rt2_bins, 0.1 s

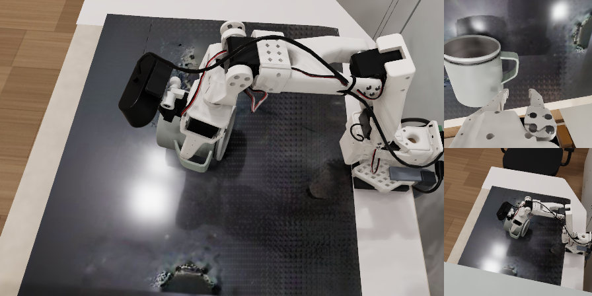R 264 46 119, 34 5 -94, 15 98 11, 27. Camera 210 260 526, 3 -45 -89, -100 -6 0

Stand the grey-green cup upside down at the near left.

0 129 129 126 127 133 131 196
